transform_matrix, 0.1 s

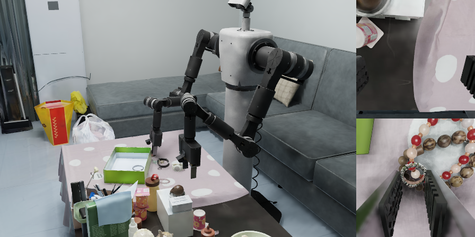R 476 -129 26, 10 -1 -99, -8 -100 0, 19. L 483 432 191, -1 -2 -100, 2 -100 2, 80. Camera 984 1680 916, -32 -88 -34, -94 34 0
right matrix: 0.992 -0.078 0.103 0.476 -0.078 -0.997 -0.013 -0.129 0.104 0.005 -0.995 0.026; gripper: 0.019
left matrix: 1.000 0.023 -0.007 0.483 0.023 -1.000 -0.016 0.432 -0.007 0.016 -1.000 0.191; gripper: 0.080

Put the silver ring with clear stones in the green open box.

right matrix: 0.988 -0.112 0.104 0.479 -0.111 -0.994 -0.009 -0.128 0.104 -0.003 -0.995 0.057; gripper: 0.005
left matrix: 1.000 0.024 -0.007 0.483 0.024 -1.000 -0.016 0.432 -0.007 0.016 -1.000 0.191
